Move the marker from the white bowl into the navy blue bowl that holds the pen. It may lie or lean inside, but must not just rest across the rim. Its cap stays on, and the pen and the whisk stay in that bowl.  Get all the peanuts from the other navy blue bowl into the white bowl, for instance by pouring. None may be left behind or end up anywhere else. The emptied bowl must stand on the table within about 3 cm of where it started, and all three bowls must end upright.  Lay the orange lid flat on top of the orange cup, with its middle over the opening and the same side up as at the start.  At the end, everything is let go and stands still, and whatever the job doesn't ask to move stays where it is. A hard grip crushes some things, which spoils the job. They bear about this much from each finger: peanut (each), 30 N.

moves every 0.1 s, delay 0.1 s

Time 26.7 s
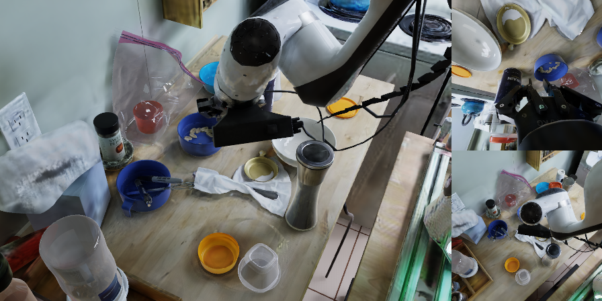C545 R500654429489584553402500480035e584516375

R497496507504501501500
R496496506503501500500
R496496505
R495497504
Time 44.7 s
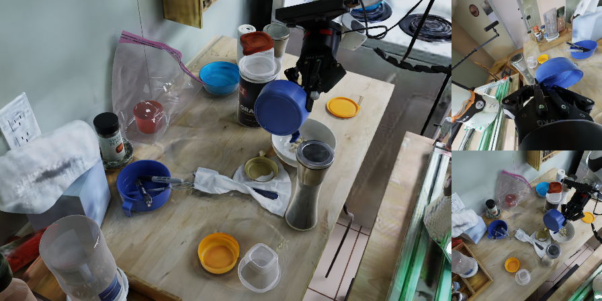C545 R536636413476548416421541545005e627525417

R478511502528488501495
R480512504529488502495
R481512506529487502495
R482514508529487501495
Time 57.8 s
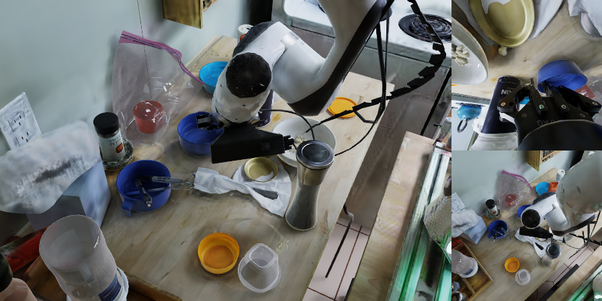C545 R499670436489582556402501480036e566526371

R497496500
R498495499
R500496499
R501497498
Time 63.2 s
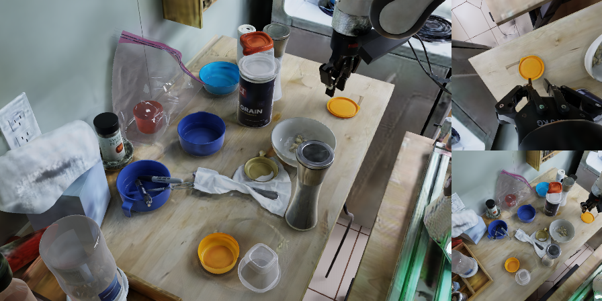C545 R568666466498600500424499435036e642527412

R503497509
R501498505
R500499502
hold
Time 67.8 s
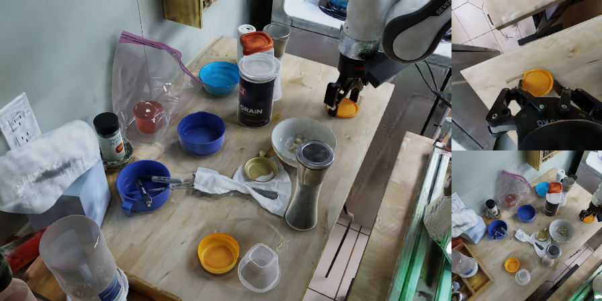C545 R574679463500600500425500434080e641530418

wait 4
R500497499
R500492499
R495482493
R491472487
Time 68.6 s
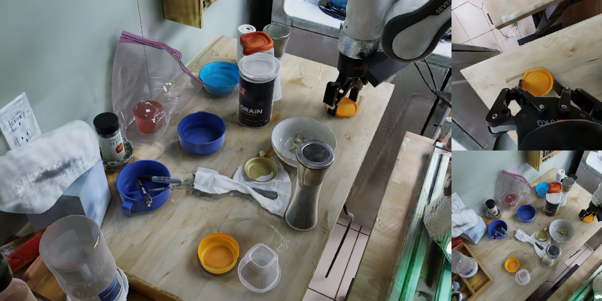C545 R573677463499600500424500435080e642530417

R482464472
R478461460499497498490
R480466455500497497490
R483473455500497496490
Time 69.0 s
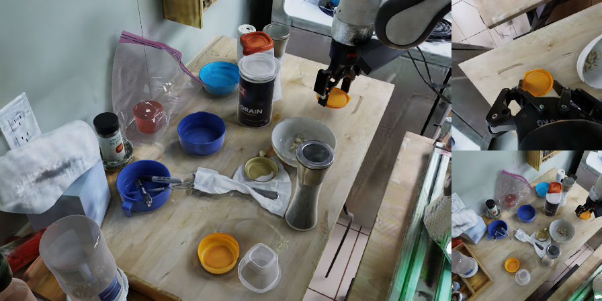C545 R563665457496600500425497434080e643526410

R486479457500498496490
R492488467499499496490
R491488468499500497490
R488486466498500497490
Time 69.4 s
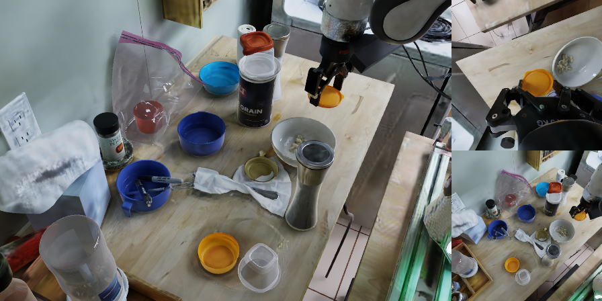C545 R557658448498600502426500432080e643523404

R483482462
R486486466
R485486465
R484485464497500499490e509504500
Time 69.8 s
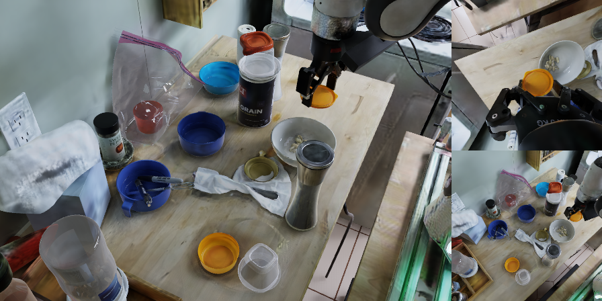C545 R550652440499600502427501432080e644522402

R481483460e508504502
R485487465
R483490462497499499490
R481493458497498499490
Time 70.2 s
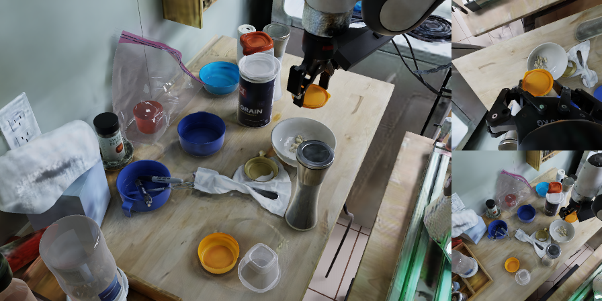C545 R544646433499600502427501431080e645523403

R477493453497498498490
R484497462497499498490
R484503461498499497490
R483507461498499497490
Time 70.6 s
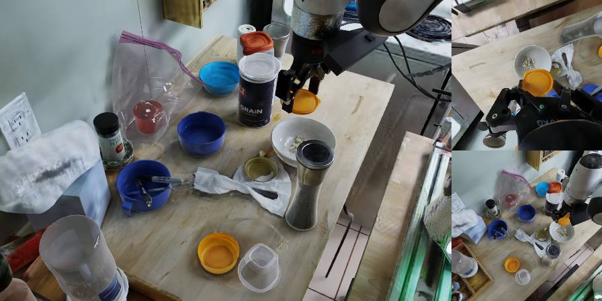C545 R537643423497600501429499430080e643523404

R480510456498498497490
R484511464499498497490
R481514465500498497490
R479515464
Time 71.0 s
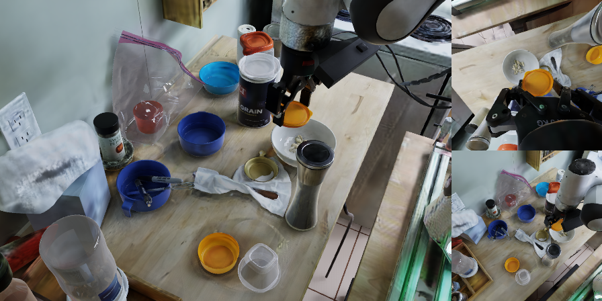C545 R531643413498600500431499428080e637522406

R475516461500499498490
R479515469
R477516469501498498490
R476516468501498498490
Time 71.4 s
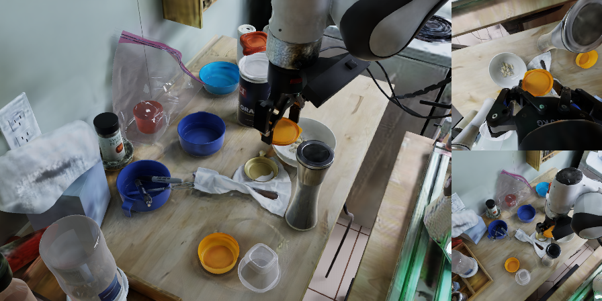C545 R525646402498600499432498427080e628519405

R473517464501498498490
R478516472
R477517473502499498490
R476517472502499498490e449491472
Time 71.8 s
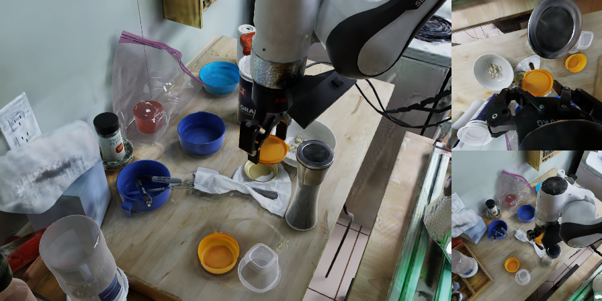C545 R518648392499600498435498424080e617516402

R473518468502498498490e447492466
R478516474
R476516474503498499490
R474516474503498500490
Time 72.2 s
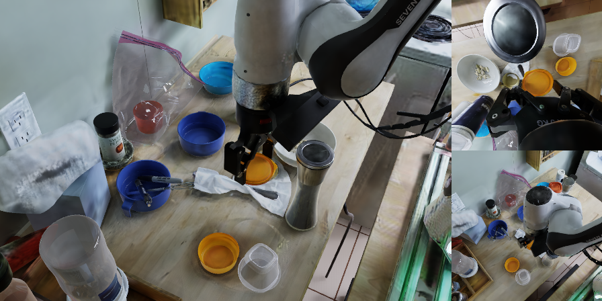C545 R512650382500600498436498423080e606515396

R471516470502497500490
R476514479503497500490
R473514481505496500490
R471513481506495501490
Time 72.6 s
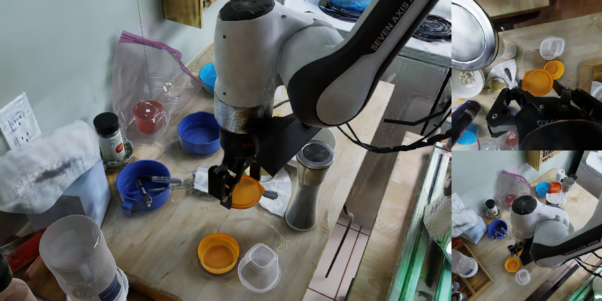C545 R506653370501600494437496422080e596514383

R468513479506494502490
R469512487509494503490
R473514490510494502490
R479515494509495501490
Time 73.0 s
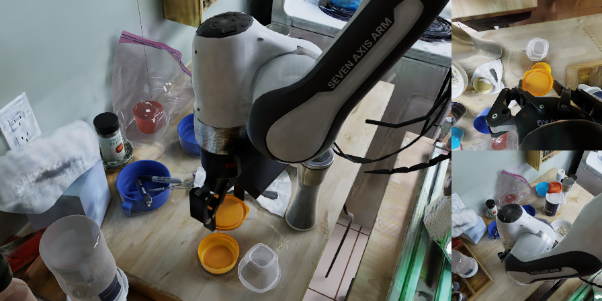C545 R498655360500600495440496420080e590515363

R482513497506496500490
R485511498504497500490
R488509499503498499490
R491509499
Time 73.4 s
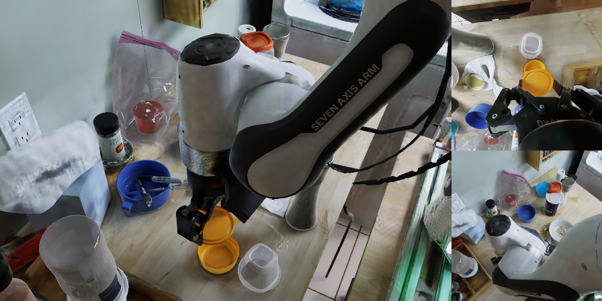C545 R494656357499600499442498418080e586518353

R494508501
R494508501501498499490
R494508501
R494509500
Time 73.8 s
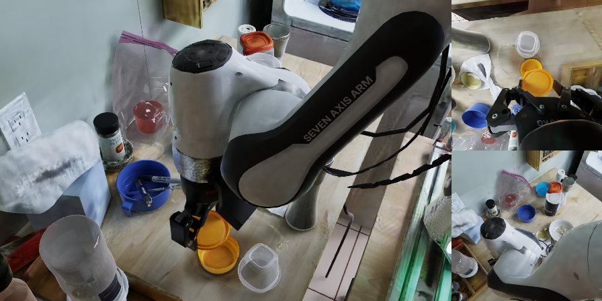C545 R492657355499600499443499418080e585519350

R494509500
R496509502
R497509504
R499508505
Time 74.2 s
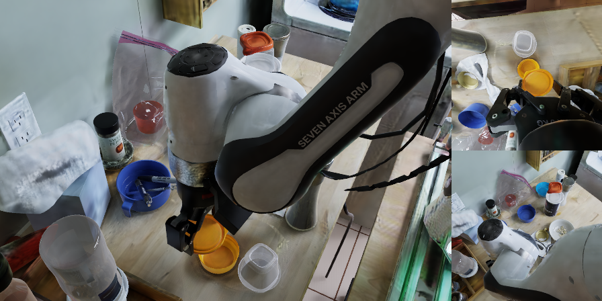C545 R490657353499600499443498418080e584520349

R499508506
R499507506
R499507506
R499506506
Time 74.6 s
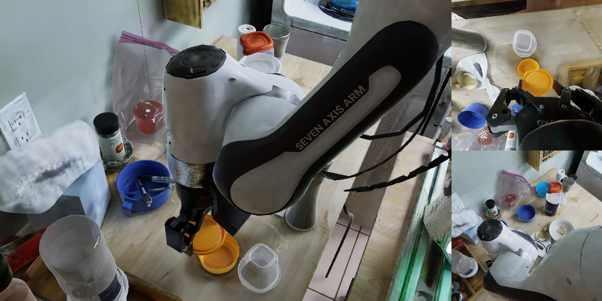C545 R490658354499600499443499418080e584520348

R499505504
R500503502
hold
hold
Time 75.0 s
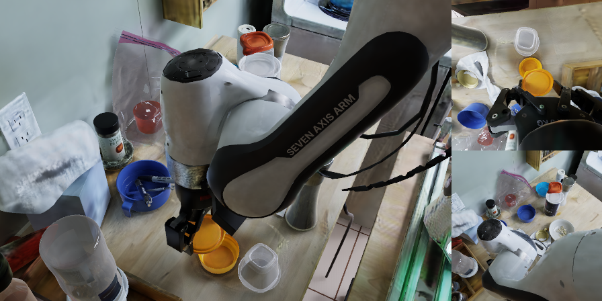C545 R490659355500600500444500417080e583521346

hold
R500498499
hold
hold
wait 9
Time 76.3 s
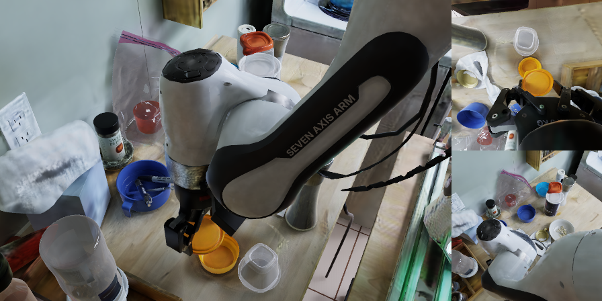C545 R490659354500600500444500417080e583521346

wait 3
R504504501
R506507501
R511514500
R514519499
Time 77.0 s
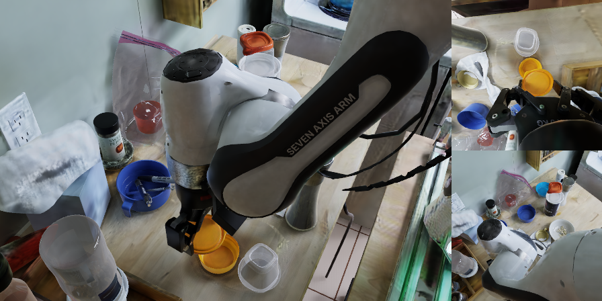C545 R491660355501600499443500418080e583521346

R512519498
R509520500501498502490
R505519501501498503490
R503518503502498503490
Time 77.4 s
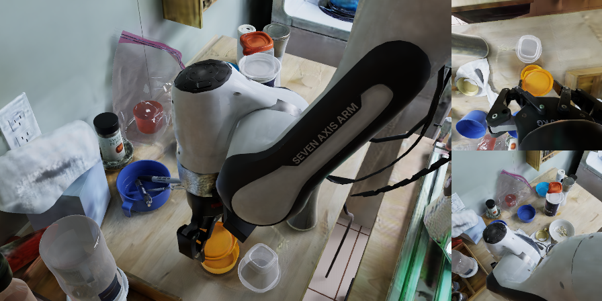C545 R496664353502600498444500417080e583521346

R501516504502499503490
R500515504503499503490
R500515504503499503490
R500516504503499502490
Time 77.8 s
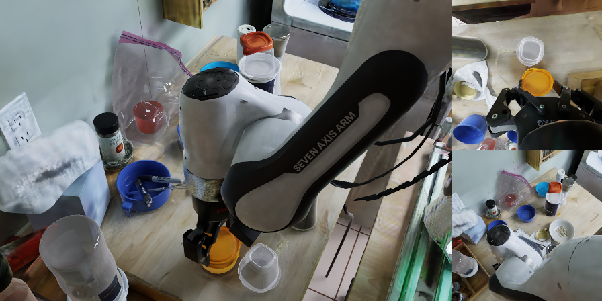C545 R497667353502600498444499417080e582522345

R499515504503499502490
R498514505503499502490
R497512505503499503490
R496510505502499503490
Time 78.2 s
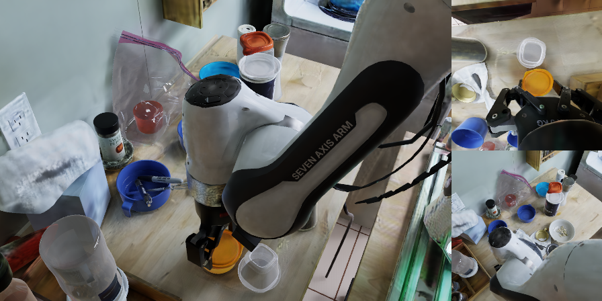C545 R498669353502600498444500417080e581523344

R496509504502499503490
R497508504502499503490
R497507504503499503490
R497507504503499503490
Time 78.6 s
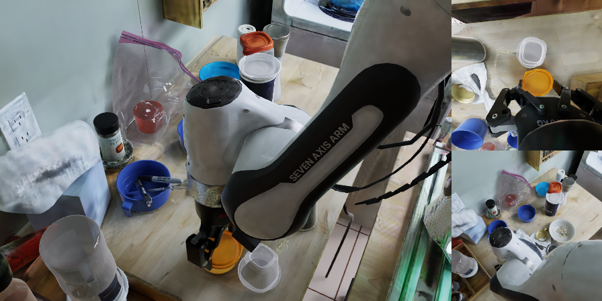C545 R498669354501600498444499417080e580523344

R498507503502499502490
R498505503
R499503502
hold
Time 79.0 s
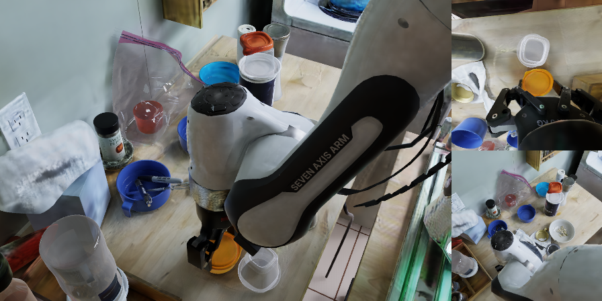C545 R498671355500600500444500417080e580524343

hold
hold
R499499500500500500514
R499499500500500500508
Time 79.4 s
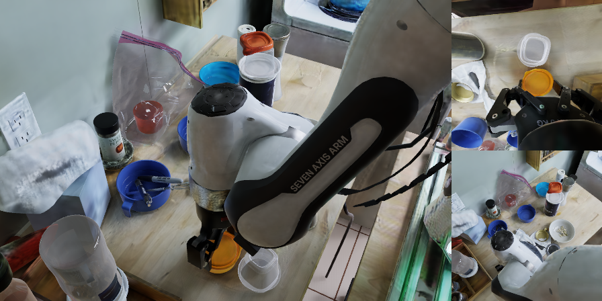C545 R497671355500600500444500417080e579524343

R499499500500500500508
hold
hold
hold
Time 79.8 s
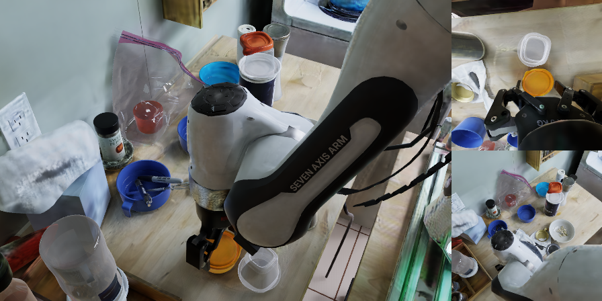C545 R497671355499600500444499417088e580524343

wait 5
R500494499
R500490499
R501475500
R503461500
R506449497
R510444494497502497500
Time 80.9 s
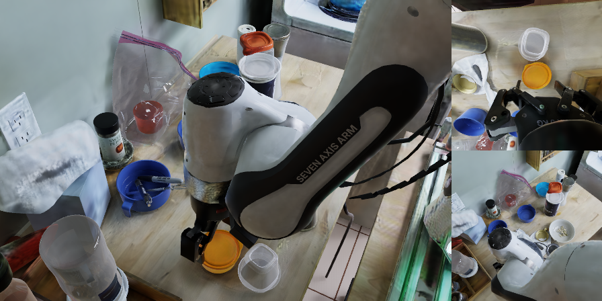C545 R494663357497600503447501416088e583521347

R514454492496503497500
R517467492495503496500
R518484493495503496500
R518495494496503496500
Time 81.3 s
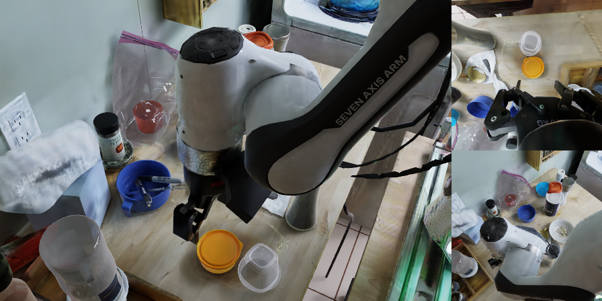C545 R493650356497600502446500416088e590515358

R516501495498503496500
R515503496500502496500
R513503497501502497500
R512503498501502497500
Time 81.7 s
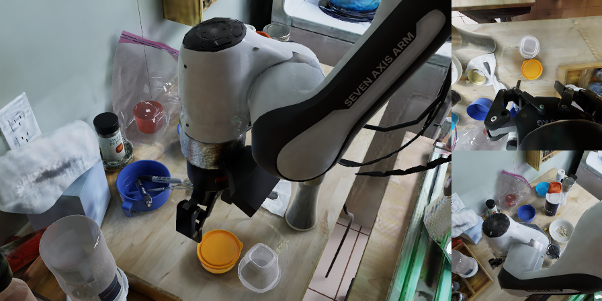C545 R495650355498600500446499416088e591514363

R510502499500502498500
R506501500
R503500500
hold
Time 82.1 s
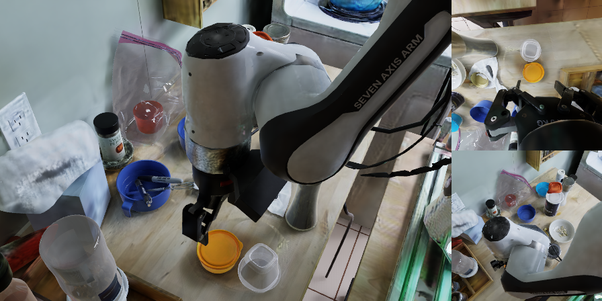C545 R497650355500600500445500417088e591514364

hold
hold
hold
hold
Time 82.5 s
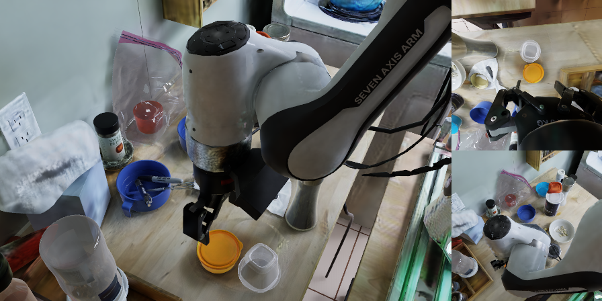C545 R497650354500600499444499417088e592514365

hold
hold
hold
hold
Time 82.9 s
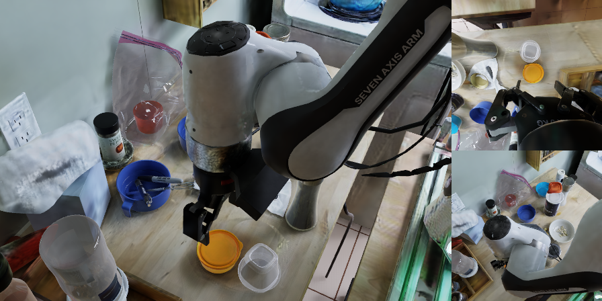C545 R497650354500600499445499417088e592514365

hold
hold
hold
hold
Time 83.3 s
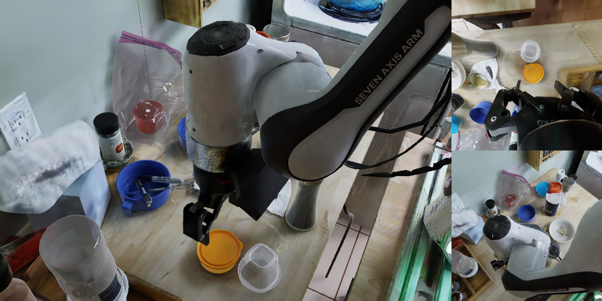C545 R497650354500600499445499417088e592514365

hold
hold
hold
hold
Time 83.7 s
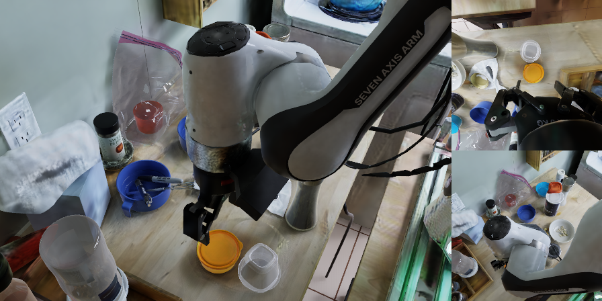C545 R498650354500600500445500417088e592514365

done
